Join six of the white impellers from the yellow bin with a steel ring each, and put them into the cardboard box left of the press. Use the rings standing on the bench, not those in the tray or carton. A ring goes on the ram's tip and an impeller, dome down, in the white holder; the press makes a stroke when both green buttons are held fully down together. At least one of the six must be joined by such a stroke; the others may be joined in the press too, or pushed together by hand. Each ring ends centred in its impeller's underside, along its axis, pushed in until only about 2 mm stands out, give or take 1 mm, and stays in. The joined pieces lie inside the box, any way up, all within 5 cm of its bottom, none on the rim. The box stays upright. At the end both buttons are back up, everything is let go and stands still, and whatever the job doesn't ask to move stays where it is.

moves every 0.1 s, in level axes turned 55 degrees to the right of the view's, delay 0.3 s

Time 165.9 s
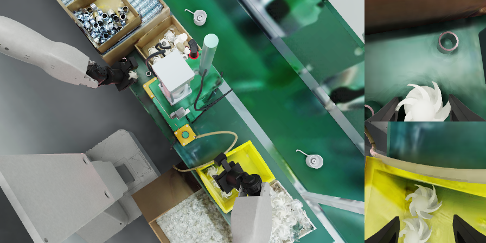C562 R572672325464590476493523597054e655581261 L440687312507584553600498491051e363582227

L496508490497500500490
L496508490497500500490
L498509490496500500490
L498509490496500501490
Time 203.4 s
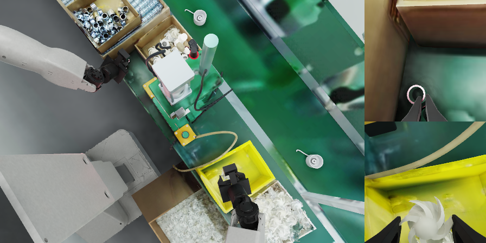C562 R577657330453587517530498595051e666574241 L425683313478574564597514517002e365588220

hold
L508495492499502498500
L515489485499504497500
L522486489500502493500
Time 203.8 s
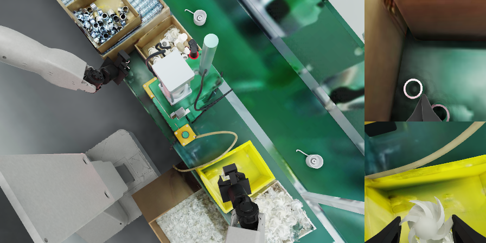C562 R577657330453587517530498595051e666574241 L425684312479575563598514517000e365588220

L519485498502498490500
L515495504503497491500
L509504505502498495500
L506511501
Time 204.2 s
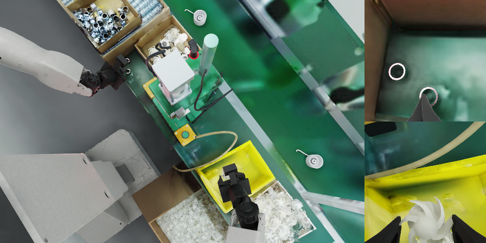C562 R577657330453587517530498595051e666574241 L432682308486577562599507514000e364586219

L505513500
L503509500
L501506501
L500503500
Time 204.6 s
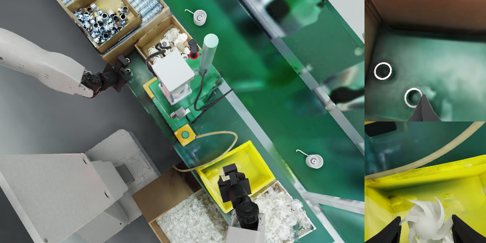C562 R577657330453587517530498595051e666574241 L435683309489577563599500517000e365588219

hold
L500500500501500500540
L500499501501500500540
L500500500500500500533
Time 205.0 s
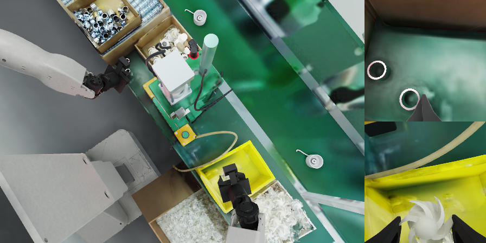C562 R577657330453587517530498595051e666574241 L436685309489576564599500517000e365590219

L500500500500500500512
hold
hold
hold
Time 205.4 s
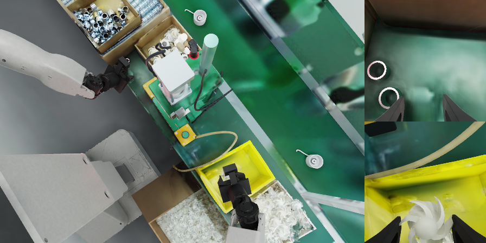C562 R577657330453587517530498595051e666574241 L436685309489576564599500517040e365590219

hold
L498489497
L497478493500501500500
L493475481501507500505
L487479470502513501505e481455481
L481484463502515502500e481446479
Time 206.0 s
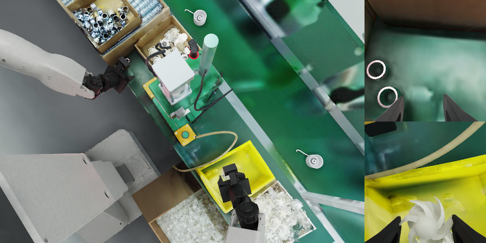C562 R577657330453587517530498595051e666574241 L436683309490576564599499516041e365588218

L481488453501517501500
L483488461501515501500e487447487
L483488471502511502500e491456491
L488491482501507501500
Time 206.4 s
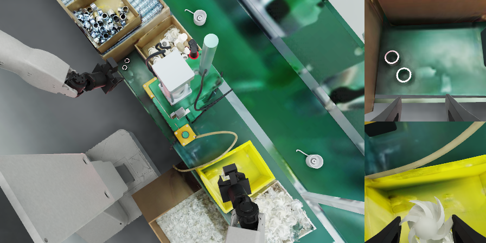C562 R577657330453587517530498595051e666574241 L434676299501574567600499500045e359574213

L494494490501504501500
L499496494501503500500
L499496495501502500500
L499498497
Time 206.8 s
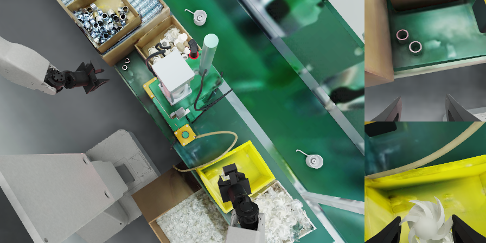C562 R577657330453587517530498595051e666574241 L428673288509573567599501486045e355558210

L499498498
hold
hold
L502498514497498500513
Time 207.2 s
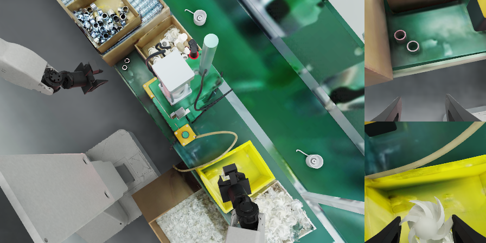C562 R577657330453587517530498595051e666574241 L428672287511573568599500483045e355556210

L503496529494496501513
L507492549491493502508
L513487564491491502500
L513491554492492502500
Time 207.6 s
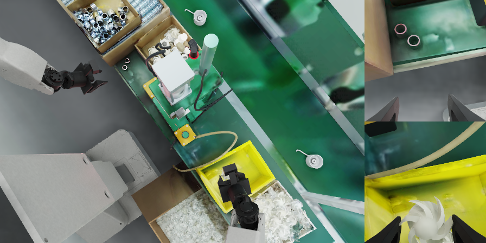C562 R577657330453587517530498595051e666574241 L428673287510577564599500485053e356558210

L513493543494494501500
L506500527496496501500
L501508515497498502500
L497509506498499502500
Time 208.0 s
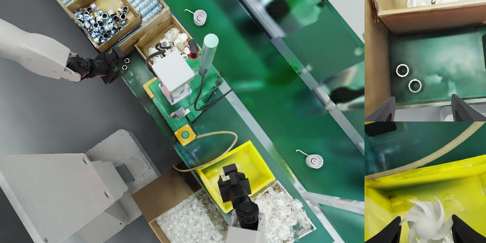C562 R577657330453587517530498595051e666574241 L431669308501584554600502496057e358570216

L497507503
L498503501
hold
hold
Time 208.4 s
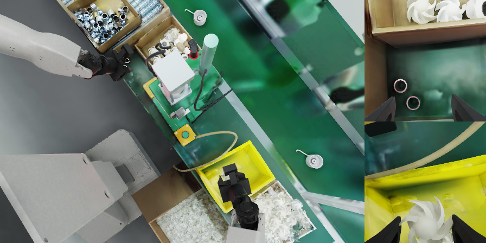C562 R577657330453587517530498595051e666574241 L431671313497586551600504499057e360577220

hold
L500512504500500503500
L500523508500500505500
L501528508500500504500
L503526506500500502500
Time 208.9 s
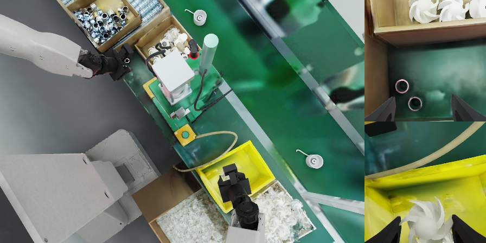C562 R577657330453587517530498595051e666574241 L430672313496586551600505499057e361578220

L501519504
L499515502
L499510501
L498508501
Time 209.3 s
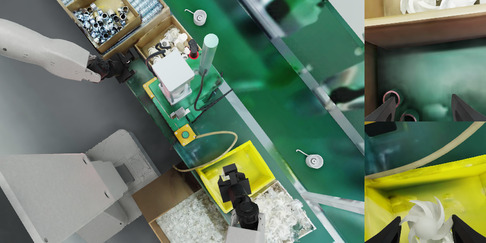C562 R577657330453587517530498595051e666574241 L431682316493586551600509499057e364586222

L506503500500507500500
L514500499499514500500
L522501497499521500500
L526501497499526499500
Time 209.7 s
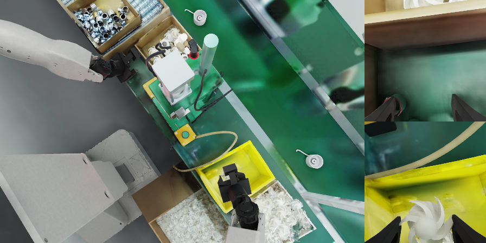C562 R577657330453587517530498595051e666574241 L430685317492585552599511498057e365588222

L522502496499523500500
L517502497498519500500e500501500
L511501499499513500500
L509505495499509500500
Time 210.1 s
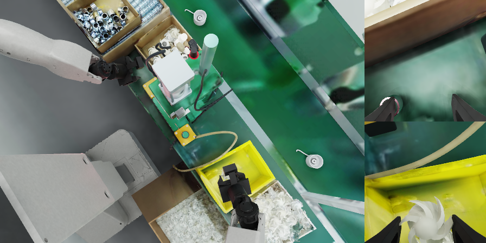C562 R577657330453587517530498595051e666574241 L439685317507585552594512468058e365587223

L506502498500505500500
L504502498499504500500
L501501497
L497501496
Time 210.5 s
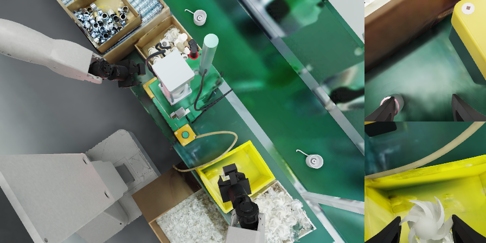C562 R577657330453587517530498595051e666574241 L443685317516585550587512452058e365588224

L495489493500499499500
L495478489500498499500
L485477474503493497487
L478482464506488495487
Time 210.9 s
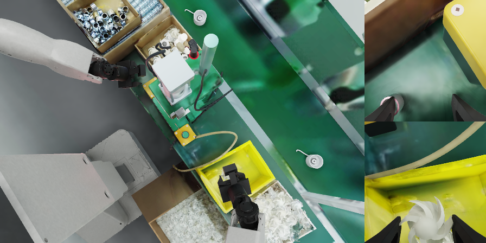C562 R577657330453587517530498595051e666574241 L444685316518586549586511450058e364586223

L470488449507485493494
L468490441506484493500
L473491450505486494500
L477491462504489496500
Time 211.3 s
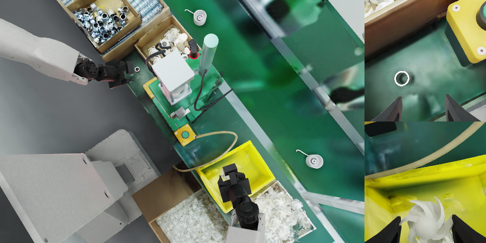C562 R577657330453587517530498595051e666574241 L440676308518580557592507461044e360575217

L485493478503493497500
L491494486503495498500
L495496491502497499500
L496497493501498499500
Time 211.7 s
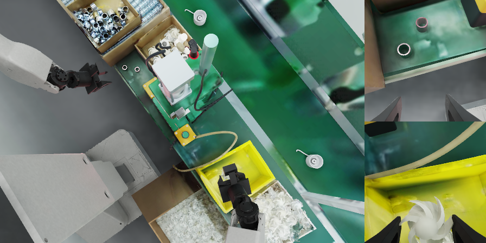C562 R577657330453587517530498595051e666574241 L430674289513575565598502478045e356560210

L498499495
L498499498
hold
hold
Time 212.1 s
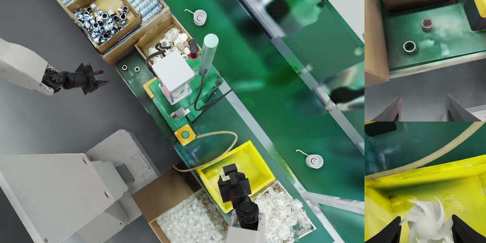C562 R577657330453587517530498595051e666574241 L429672287513573568598500482045e355557210

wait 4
R488501493
R475502486
R458504474499500500490
R447505467
R439505461497499501490
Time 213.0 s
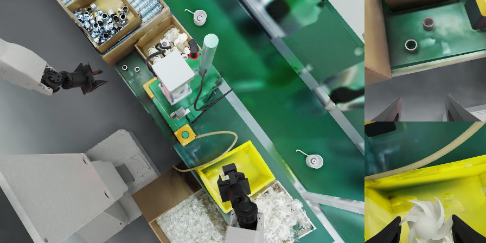C562 R575657329454587518531497595051e666575241 L428672286512573568598500482045e355556210

R438505460497500501490
R437505461
R436505460498500501490
R433503466
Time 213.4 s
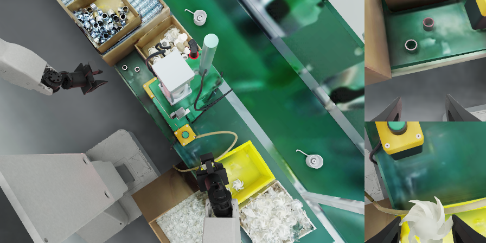C562 R556658318455588517533498594051e663581244 L428672286512573568598500482045e355556210

R430501472498500501490e464538528
R428500481500501501490e457536535
R426498487501502501490
R423495492503503502490e446526548
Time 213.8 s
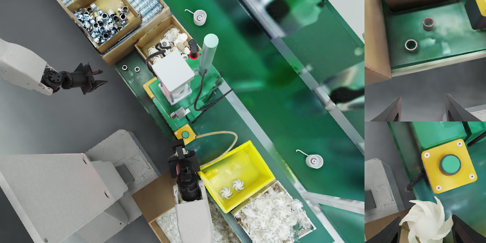C562 R533660305456588517535500594051e654593251 L428672286512573568598500482045e355556210

R419495491502502501490e438525549
R415497490502502501490e429527547
R410498490502503501490e420531542
R405499497501504501490e411530541
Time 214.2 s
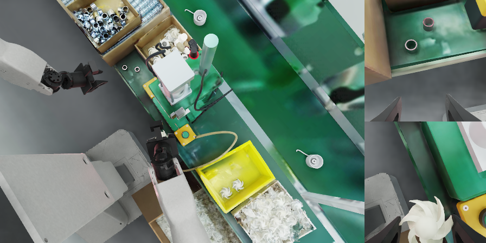C562 R510661299456588519539500592051e639604263 L428672286512573568598500482045e355556210

R399501503500505500490e402527541
R395502514500505500490e396519543
R392503524499506500490e391511544
R398511526500506501490e399504540
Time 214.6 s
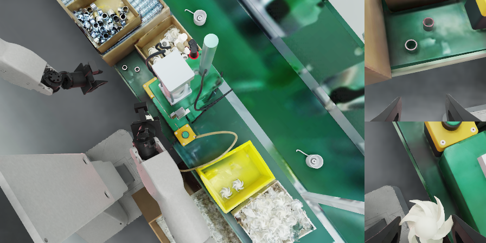C562 R490661298457588521542499591051e621611274 L428672286512573568598500482045e355556210

R406519527501506503490e408499535
R421523525502506504490e424495528
R437524523503505505490e441495520
R457518518502503504490e460495514
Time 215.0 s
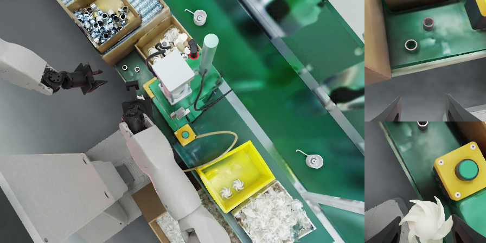C562 R469663303457588522546500589051e601615282 L428672286512573568598500482045e355556210

R477509511
R491504507
R494507509
R493507507
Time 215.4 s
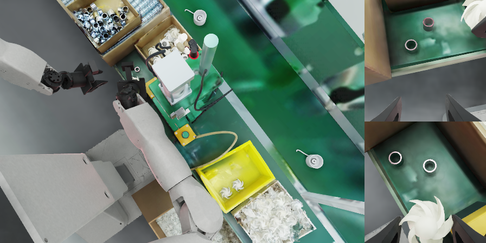C562 R450671308454585526550501587051e583614289 L428672286512573568598500482045e355556210

R491506504
R491503502
R493503503
R496502503
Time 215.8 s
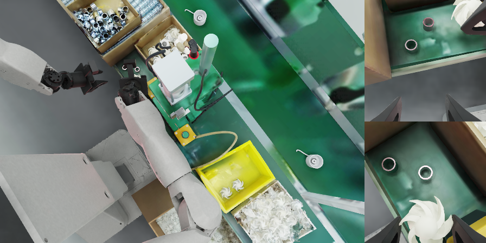C562 R448674312455585526551501586051e580614289 L428672286512573568598500482045e355556210

R498501502
hold
hold
R495504504
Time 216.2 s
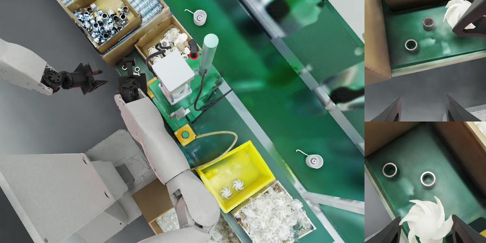C562 R446675312455585526551501586051e578614289 L428672286512573568598500482045e355556210

R491509507
R488511509
R486510508
R487510508
R488510507
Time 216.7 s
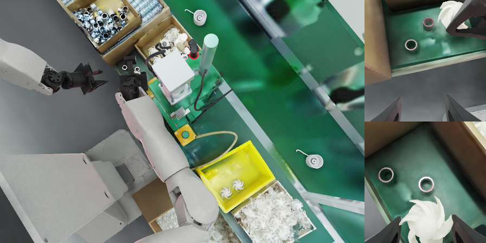C562 R444677314455585526551500586051e576614290 L428672286512573568598500482045e355556210

R490508506
R491506505
R492505504e491506494
R493505504e491507493
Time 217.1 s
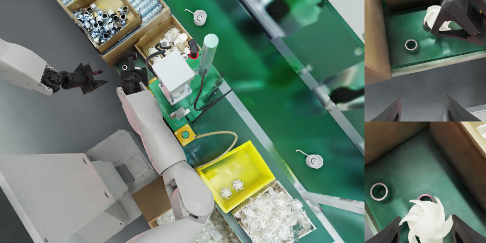C562 R440681317454585526551500586051e570614290 L428672286512573568598500482045e355556210

R495507502498501496490
R497509497496500493490
R499506498494500490490
R501503500493500489490
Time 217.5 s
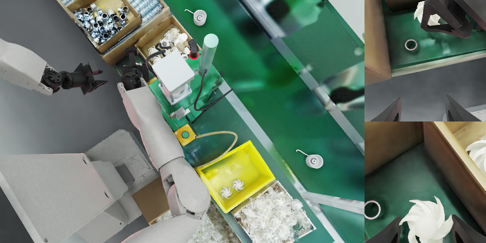C562 R437682320455585527551499586051e566615289 L428672286512573568598500482045e355556210

R502502500495500493490
R501503499498500497490e496494505
R502502500e500495504
R503502501
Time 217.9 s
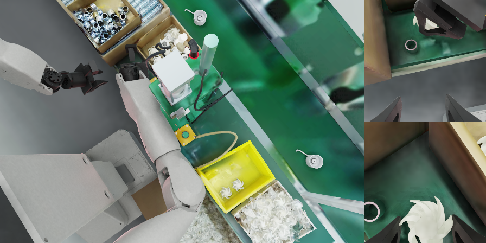C562 R436683320465591521550500586051e560614289 L428672286512573568598500482045e355556210

R503502501
R502502500
R502501500
hold
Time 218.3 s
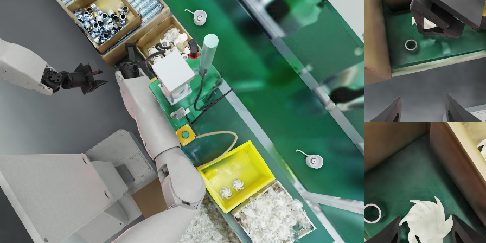C562 R436683320466592520550500586051e559613290 L428672286512573568598500482045e355556210

hold
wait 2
R500499500500500500514
R500498501500500500512
R500498501500500500511
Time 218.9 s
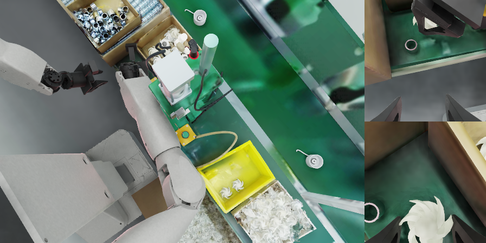C562 R436684320466592520551500586051e559613290 L428672286512573568598500482045e355556210

Re500495504
R501486502504500506500e515494507
R504473503508500512500
R519465497508500512500
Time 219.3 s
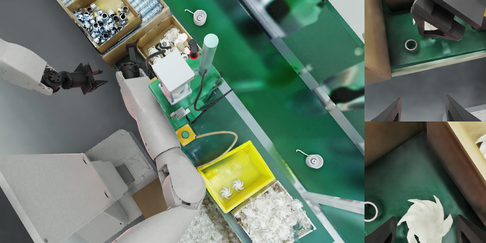C562 R436684320467592520551500586061e560612291 L428672286512573568598500482045e355556210

R534468489506500508500
R548471476502499504500
R555472469
R560471466499499501500 L504498513498497500518
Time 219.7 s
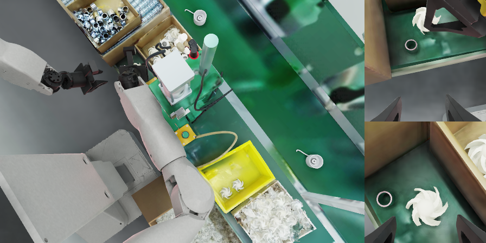C562 R440675317456586526550500586061e571612292 L428672286512573568598500482045e355556210

R562470464499498501500e567489490 L507497525496495500518
R567473466499497501500e570483488 L512494543494491500511
R571473468500496501500e574478484 L517491555494489500500
R577481477501494501500e581470480 L520492554493489499500
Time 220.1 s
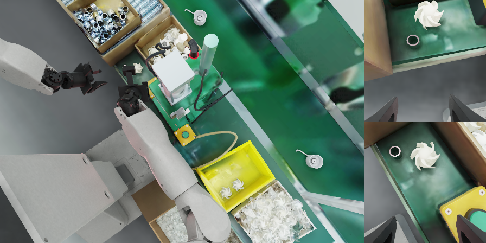C562 R459664306453584527549500587061e592610289 L428673287510576565599500485057e356558210

R583486484502492502500e587463473 L518494550493490499500
R578492491503492502500e581464470 L513497539495492499500
R573496494503492502500e575467466 L511500531497494499500
R559496496502493502500e561474467 L507506517498497500500
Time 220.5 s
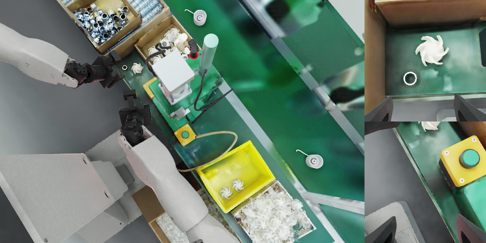C562 R479658296451584523545502589061e614605284 L433670305500582557600500500063e358571216

R547496499502495502500e547481471 L502511507
R532497501501497501500e531489478 L501510501
R517499501 L501508500
R502498500 L501504500
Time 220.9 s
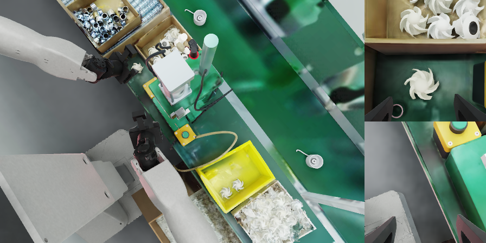C562 R497657294447582520537500593061e632597277 L437670316497584554600499508063e362582222

R497498498 L500503499
R497498499 L501502499
R497498499
R497498499
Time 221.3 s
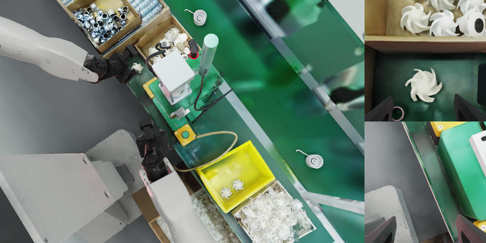C562 R505657295447582521536500593061e640594272 L436672316496584554600500508063e363583222

R498499499
hold
hold
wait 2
L499511505504500499500
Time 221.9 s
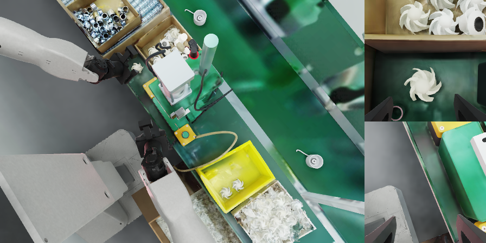C562 R504657295447582520536500593061e640594272 L436672316496584554600500508063e363584222

L498521510509500498500
L498527507508499498500
L500526503505499498500
L501518504503500498500
L500513503
L500508502
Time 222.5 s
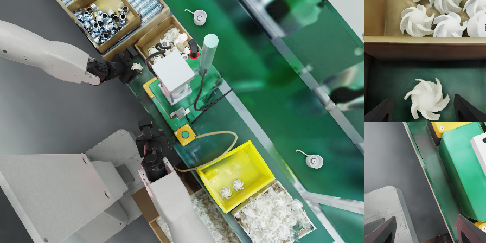C562 R504657295447582520536500593061e640594272 L435680319497579561600498508063e364587221

L500505502
L502503501500500500460
L502501500500500500460
L501500500500500500460
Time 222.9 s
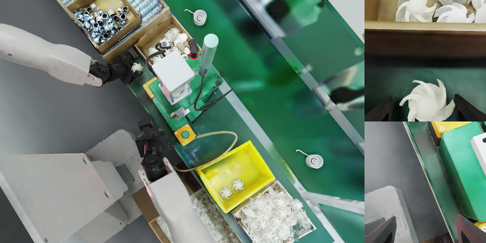C562 R504657295447582520536500593061e640594272 L435685320497578563600497508063e366590221

L500499500500500500460
L500499500500500500460
hold
hold
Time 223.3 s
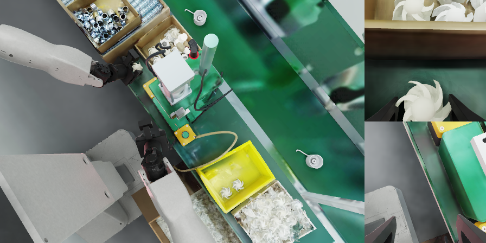C562 R504657295447582520536500593061e640594272 L435685320498578563600497508051e366591222

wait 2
L499500501493500500490
L498500502487500501490
L499505500489499501490
L500509498496499501490
L502513494
L501515491497500500490
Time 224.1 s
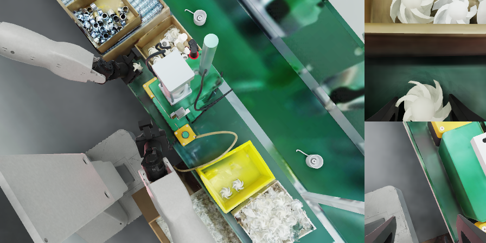C562 R504657295447582520536500593061e640594272 L435685320498584554600498508051e366591223

L500518489496500500490
L499520487495500500490
L499520487495500500490
L499519487495500499490
